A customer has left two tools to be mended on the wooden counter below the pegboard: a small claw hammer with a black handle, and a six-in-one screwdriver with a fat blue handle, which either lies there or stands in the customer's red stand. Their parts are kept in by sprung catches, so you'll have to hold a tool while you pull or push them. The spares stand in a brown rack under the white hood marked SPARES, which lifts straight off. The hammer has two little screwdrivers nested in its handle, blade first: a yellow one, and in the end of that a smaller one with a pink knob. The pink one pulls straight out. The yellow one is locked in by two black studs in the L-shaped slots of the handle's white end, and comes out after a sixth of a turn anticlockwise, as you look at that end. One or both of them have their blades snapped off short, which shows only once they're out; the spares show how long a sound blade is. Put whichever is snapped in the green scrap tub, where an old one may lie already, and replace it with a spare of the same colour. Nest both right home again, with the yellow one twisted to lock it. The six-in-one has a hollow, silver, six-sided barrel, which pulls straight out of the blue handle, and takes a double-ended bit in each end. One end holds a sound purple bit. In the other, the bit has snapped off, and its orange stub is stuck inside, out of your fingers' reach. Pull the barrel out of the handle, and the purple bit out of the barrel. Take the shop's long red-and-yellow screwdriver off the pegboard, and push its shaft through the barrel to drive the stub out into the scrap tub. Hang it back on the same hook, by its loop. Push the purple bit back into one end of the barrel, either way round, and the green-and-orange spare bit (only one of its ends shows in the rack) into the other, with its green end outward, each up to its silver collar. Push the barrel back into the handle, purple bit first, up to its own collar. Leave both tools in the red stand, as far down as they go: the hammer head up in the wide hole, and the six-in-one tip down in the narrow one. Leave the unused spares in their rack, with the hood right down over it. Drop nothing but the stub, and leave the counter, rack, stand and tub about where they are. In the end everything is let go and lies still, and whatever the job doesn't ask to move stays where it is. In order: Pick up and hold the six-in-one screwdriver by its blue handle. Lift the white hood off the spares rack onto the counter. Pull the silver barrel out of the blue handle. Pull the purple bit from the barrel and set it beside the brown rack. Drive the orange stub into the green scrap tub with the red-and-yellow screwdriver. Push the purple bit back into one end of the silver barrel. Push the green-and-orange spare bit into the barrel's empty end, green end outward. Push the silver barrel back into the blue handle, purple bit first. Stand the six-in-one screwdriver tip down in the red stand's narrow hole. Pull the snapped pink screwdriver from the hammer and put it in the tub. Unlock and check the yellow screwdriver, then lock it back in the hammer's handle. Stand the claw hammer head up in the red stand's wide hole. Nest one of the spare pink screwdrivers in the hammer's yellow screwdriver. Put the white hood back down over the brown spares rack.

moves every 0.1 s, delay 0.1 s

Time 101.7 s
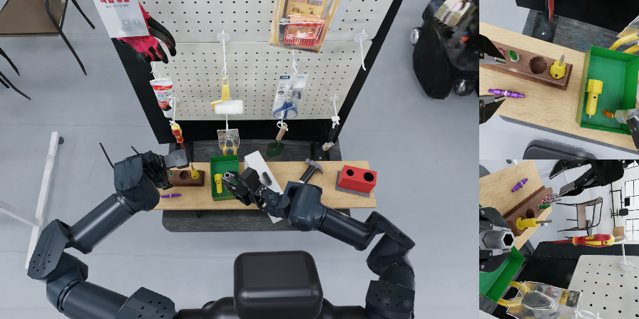C563 R481757363430538560565499576020e595737293 L433758361513598516523513404038e388702282

L496510493489511511500
L497515496493507507500
L499518499497502503500
L499517499
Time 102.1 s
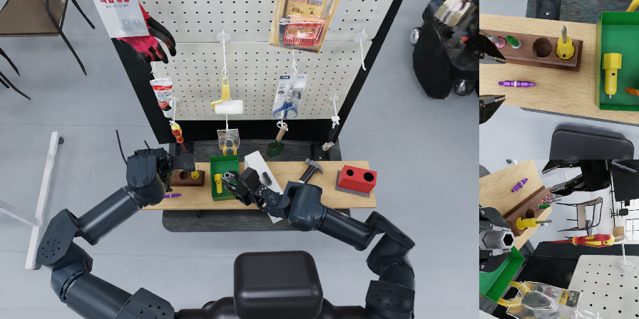C563 R481757363430538560565499576020e595737293 L432763359502600503510503401038e391701287

L500515498
L499512498499501501500
L500511498
L500509499
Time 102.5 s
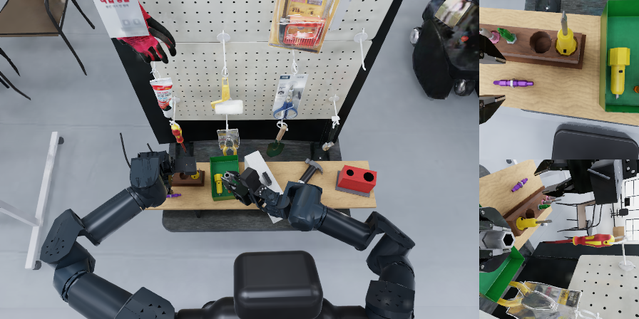C563 R481757363430538560565499576020e595737293 L432768359500600502509502400038e392703287

L499509499
L499509499499500500500
L500509498
L501505499
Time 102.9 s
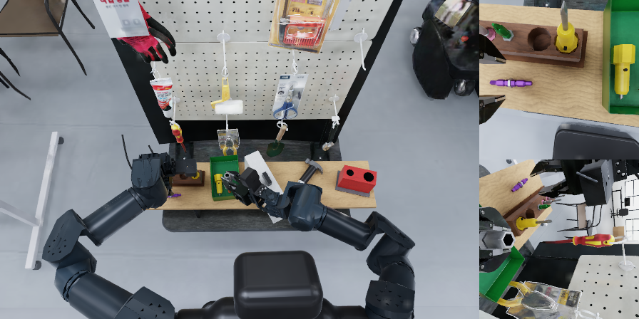C563 R481757363430538560565499576020e595737293 L432771359500600501509501400038e392704287

L500503499
hold
hold
hold
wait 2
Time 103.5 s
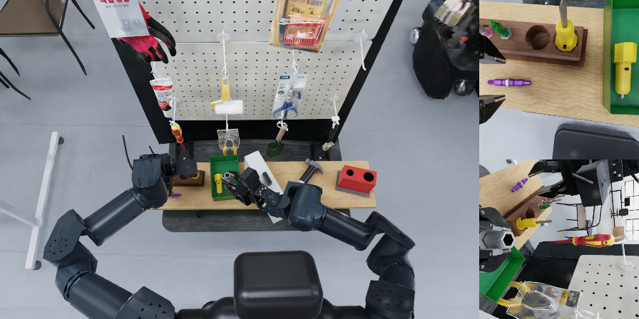C563 R481757363430538560565499576020e595737293 L432772359500600501509501400038e393705288

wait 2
L502512499
L504521499499501501500
L505523497
L503513498
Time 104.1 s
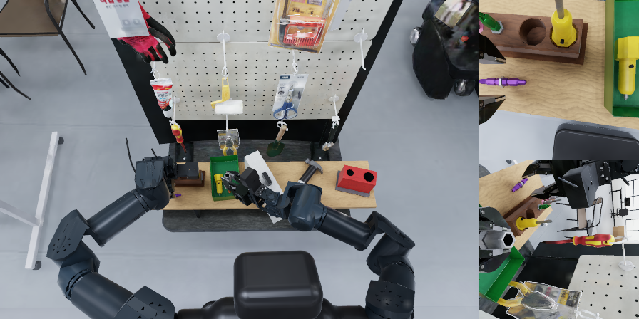C563 R481757363430538560565499576020e595737293 L433777359500600500508500400038e394707288

L502511498
L503511500
L503512499
L502510499
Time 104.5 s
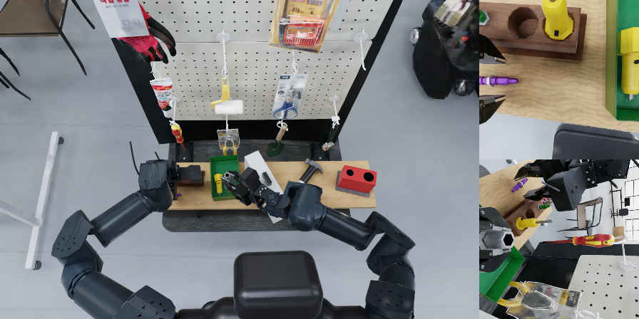C563 R481757363430538560565499576020e595737293 L434782358500600500508500400038e395709288

L502508499
L502507499
L502508499
L502508499
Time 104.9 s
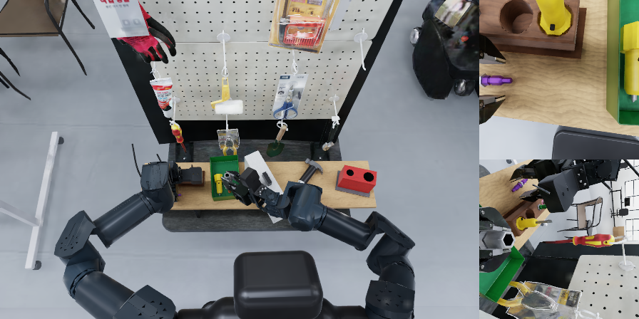C563 R481757363430538560565499576020e595737293 L434785358499600500508500400038e395710289

L502506499
L501502499500501500462
L501501499500501500462
L500500500500500500475
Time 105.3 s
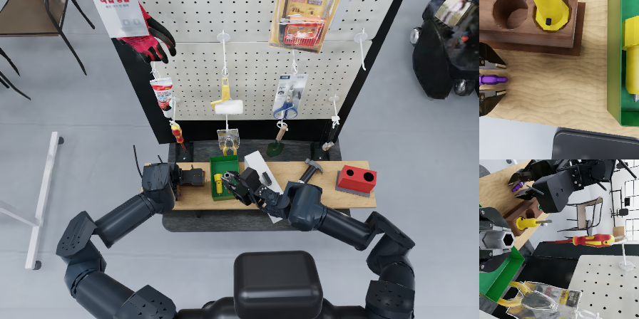C563 R481757363430538560565499576020e595737293 L435787358500600500508500400019e396711289

L500500500500500500489
L500500500500500500489
L501500500500500500489
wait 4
L501484500500500499490
L502467500501499498490
L507458504505496492490
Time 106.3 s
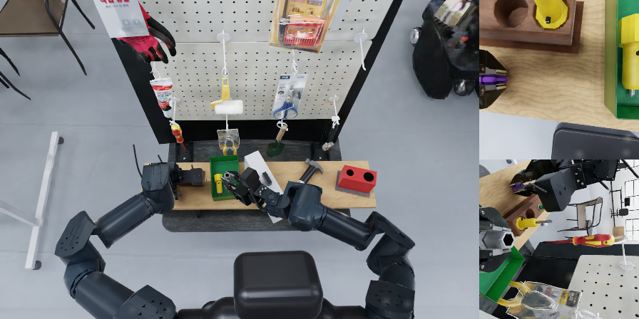C563 R481757363430538560565499576020e595737293 L435783357500600499508499400012e395710288

L513460503508494486490
L513462502508494485490
L512463500508494485490
L512463501509493485490
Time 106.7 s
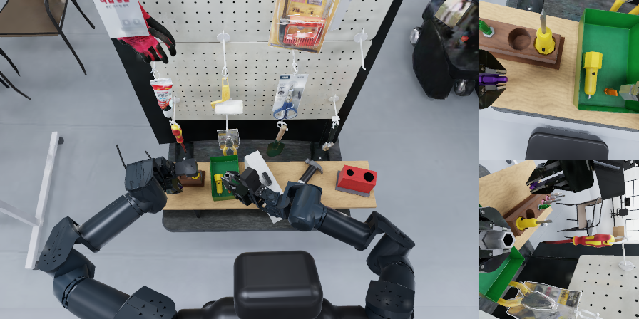C563 R481757363430538560565499576020e595737293 L441768358519598510517507402012e390706283

L512463501508493485490
L513463501508494485490
L512463502508494485490
L511464501508493486490
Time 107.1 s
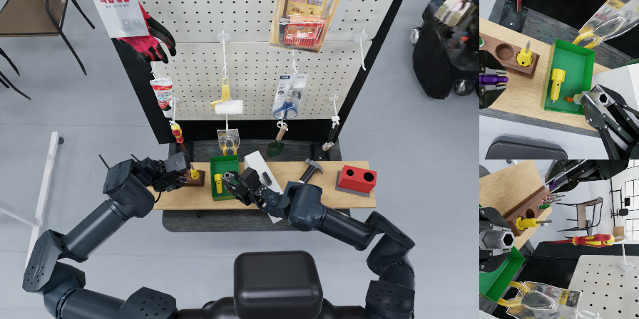C563 R481757363430538560565499576020e595737293 L447753358539589523528513405012e386704275

L511465501508493486490
L513469501508494485490
L514473501508494485490
L516480500507493486490
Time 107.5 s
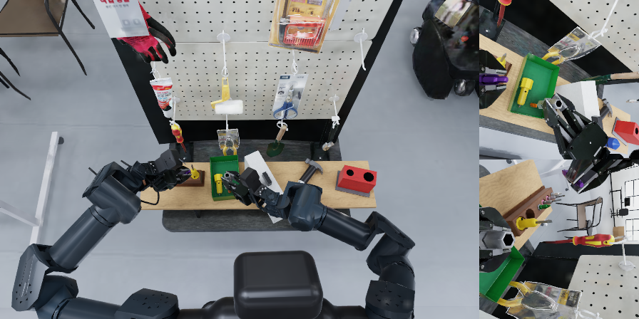C563 R481757363430538560565499576020e595737293 L453739359555575538541516410012e383703268

L517484501507493486490
L519489500508494485490
L519494500507494485490
L521500499506494486490
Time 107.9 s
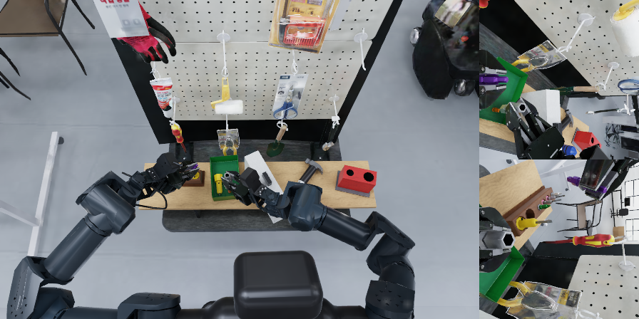C563 R481757363430538560565499576020e595737293 L461732360565556552553516417012e382705262

L523501500507494485490
L525502499506495484490
L524502499506494485490
L524500500507494485490
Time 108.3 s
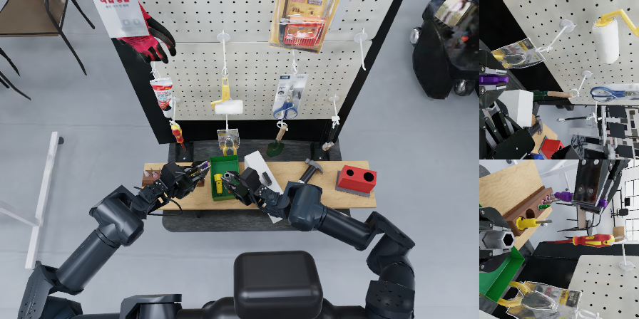C563 R481757363430538560565499576020e595737293 L470731362569534564564512424012e384715257

L524501499506495485490e521541488
L515503498503497491490e515527492
L514501498503497492490
L513498501505496491490
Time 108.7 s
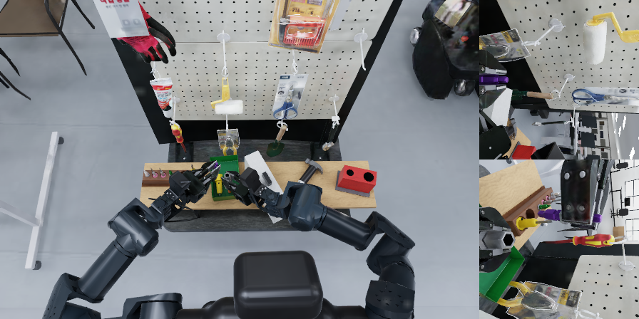C563 R481757363430538560565499576020e595737293 L478731362569517571571507430012e391728253

L515502499503498491490
L510502500502498494490
L507503500501498496490
L505505500501499496490
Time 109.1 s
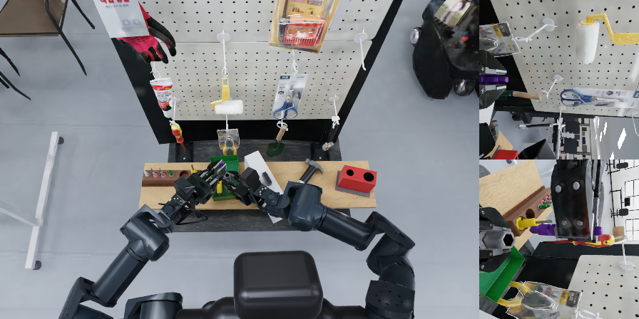C563 R481757363430538560565499576020e595737293 L482731362567506574574503433012e396735252

L504506500501499497490
L505507500501499497490
L505506500502499497490
L503505500
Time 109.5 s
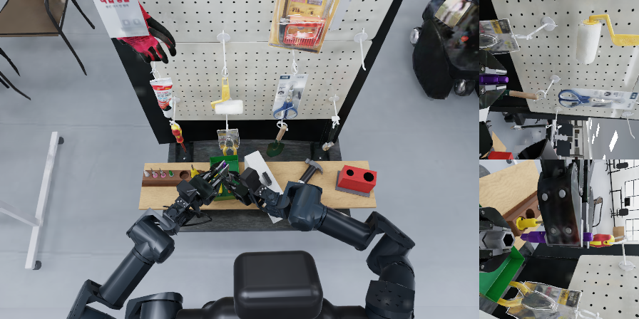C563 R481757363430538560565499576020e595737293 L484733362566501575575501434012e399738251

L501503499
hold
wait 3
L502502499
L504503498499500500490
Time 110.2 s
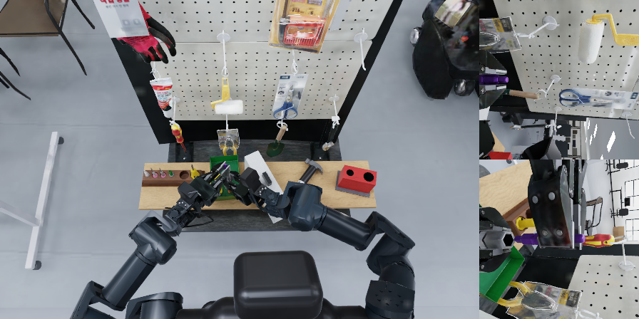C563 R481757363430538560565499576020e595737293 L485734362566500575575501434012e400739250

L505504497
R500497500 L503504498
R500495500 L502506499
R500493501 L501507500
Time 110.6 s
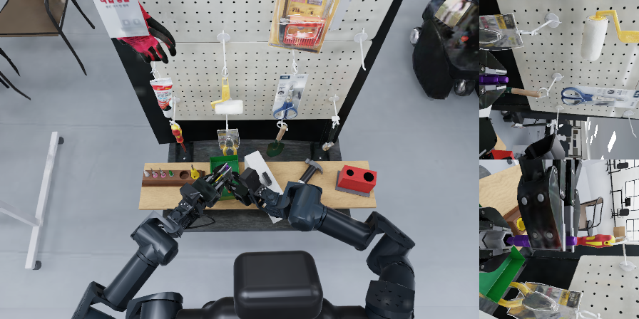C563 R481757363430539560565500576020e595737293 L486736362566501575575500434012e400740250

R500492502 L501507500
R499490502 L500508500
R499489501 L500510500
R497486502 L500513500
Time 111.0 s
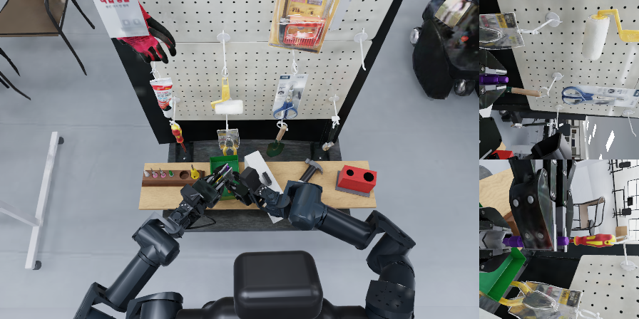C563 R481757363431540560565500576020e595736293 L486736361566499575575500434012e401741249

R496484502 L499516500
R495482503503500503490 L499516500497500501490
R494480503503500504490 L498519500496500502490
R500500500500500500490 L500500500500500500490
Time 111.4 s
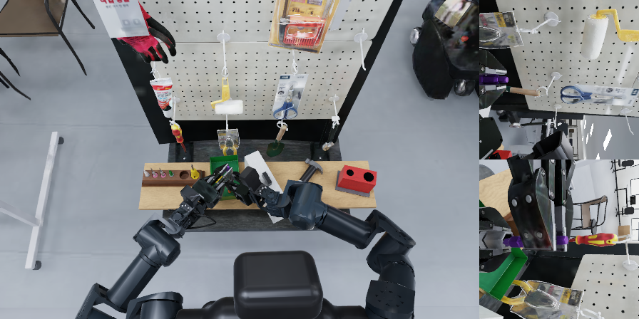C563 R482757363431541560565499576020e595736293 L486737361566497575575500434012e402741249

hold
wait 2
L500499500
L500497500
L497497502498500499490
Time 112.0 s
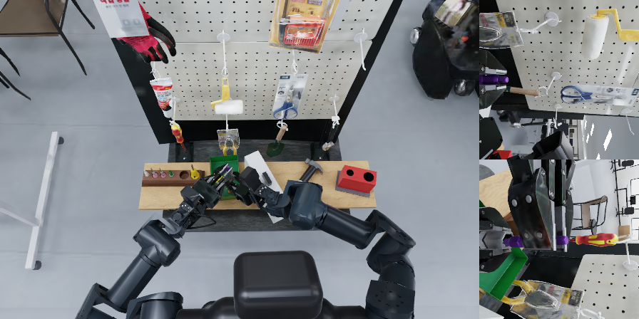C563 R482757363431541560565499576020e595736293 L486737361566498575575500434012e402741249

L495498504496500497490
L494499505495499497490
L495499504497499499490
L498497502
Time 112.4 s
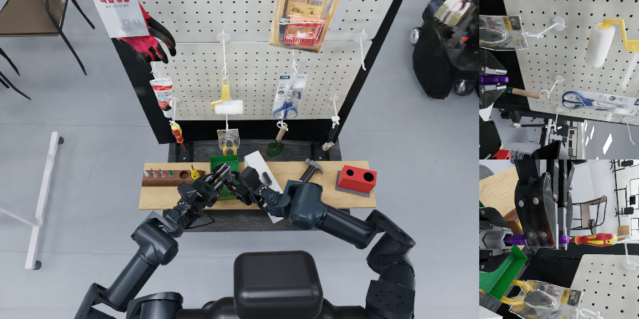C563 R482756363431541560565499576020e595736293 L485737362566501576575494435012e401741249

L500496501
L500497501
L500497501
L500497500
L500497500
L500498500
L500498501
L500498501
L500498501
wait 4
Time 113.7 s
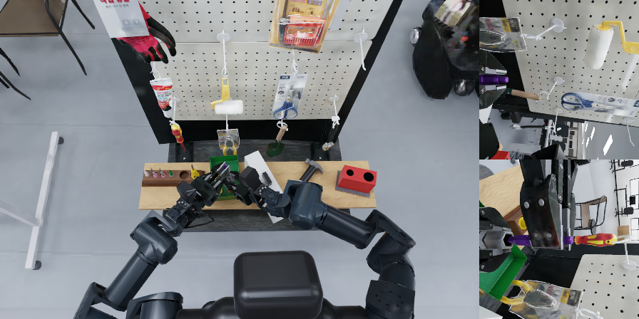C563 R482756363431541560565499576020e595736293 L484736363565501576576494435012e401741249

hold
L500503499
L500506499
L500506499
R500497500 L500507499
R500495500 L500508499
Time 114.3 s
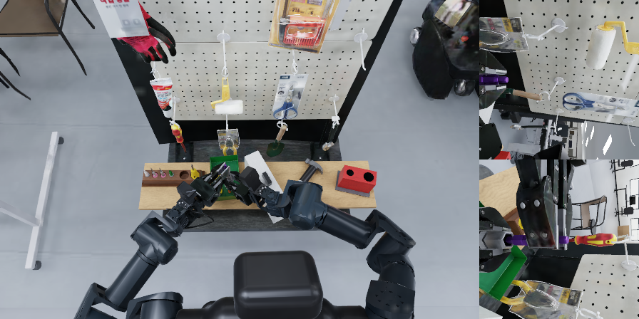C563 R482756363431541560565499576020e595736293 L484738363565500576575494435012e401741249

R500495501 L500507499
R500495500 L500507499
R500493500 L500509499
R499493500 L500509499
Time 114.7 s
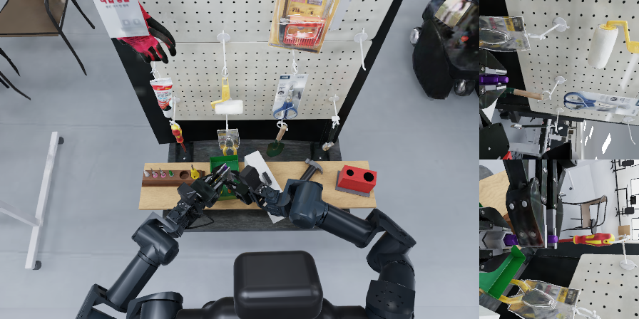C563 R482755363431541560565499576020e595736294 L485739363566499575575494434012e402741249

R499493501 L499509499
R499494501 L499509499
R499494502501500501490 L500509499
R499494502 L500509499498500500490
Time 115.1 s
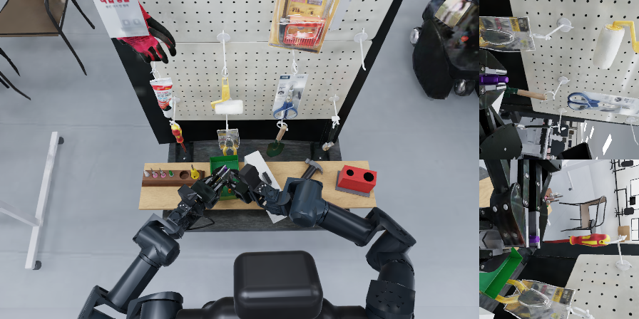C563 R482753363431541560565499576020e595735295 L484741363566499576575494435012e403742248

R498491502502500502490 L500512498497500501490
R498491502 L500512498497500501490
R498491502 L500512498497500501490
R498491502 L500512498497500501490
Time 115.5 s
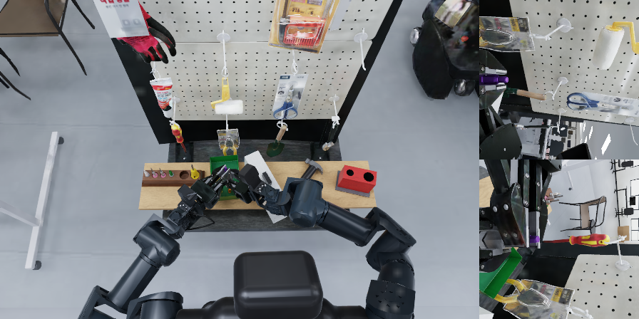C563 R482753363431541560565499576020e595735295 L484741363565499576575494435012e403742248

R498491502 L500512498497500501490
R498492502 L500512497497501501490
R500500500500500500490 L500500500500500500490
R500500500 L500500500
hold
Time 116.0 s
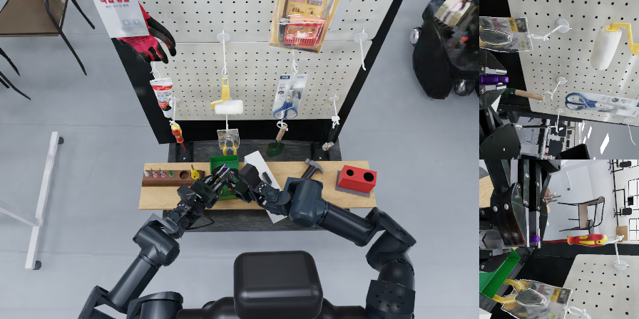C563 R481752364431540560565499576020e595735295 L484740363565498576575494435012e403742248

L500503499
R500503499 L500504499
R500503499 L501505499
R501503499 L501505499499500500514
R501503499 L501505499499500500510
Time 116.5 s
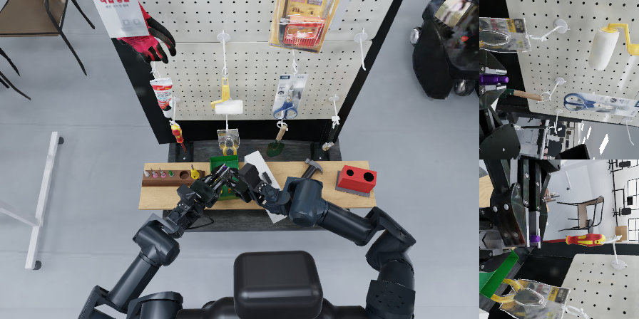C563 R481751364431540560565499576020e595735295 L484740363565498576576494435013e403742248

R501503500 L500504499499500501508
R501503500 L499504499
R501503500 L499504500
R501503500 L499504500
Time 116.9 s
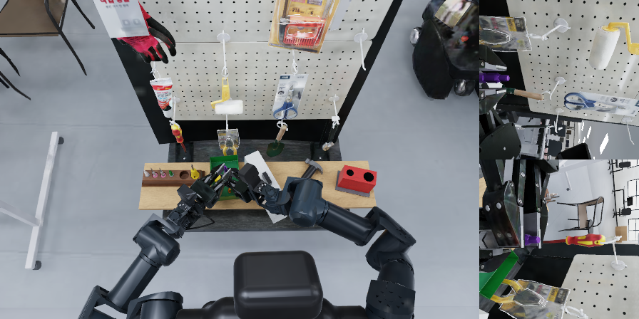C563 R481751364431540560565499576020e595735295 L484740363565498576575494435021e402742247

R501503500 L488505490
R501503500 L477507480499499501500
R501503500 L474507475499498501500
R501504500 L472513486499494501500
R501503499 L470520498500489501500
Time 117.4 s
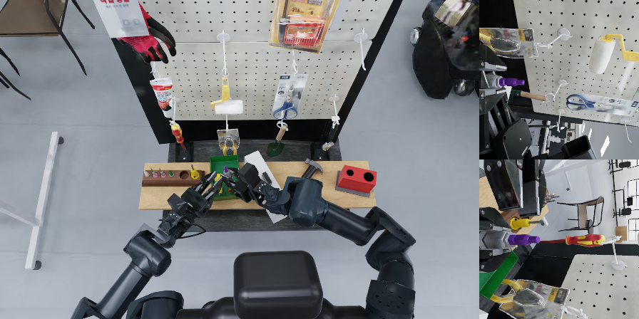C563 R481751364431540560565499576020e595735295 L476742356563498577577494437022e398737240

R501503499 L469522502500488502500
R501502494500500501490 L470523503499488501500
R501501489501500502490 L469522505499488501500
R501501486 L471523505499488501500
